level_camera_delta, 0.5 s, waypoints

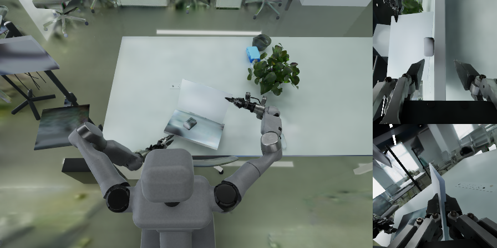R 275 1106 807, -90 4 43, 40 43 81, 10. L -78 1251 579, 74 21 63, -8 97 -22, 53. Camera 1325, 1 88 48, 100 -1 0

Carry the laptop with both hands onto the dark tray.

R503502504500502499490 L516505514500500500494
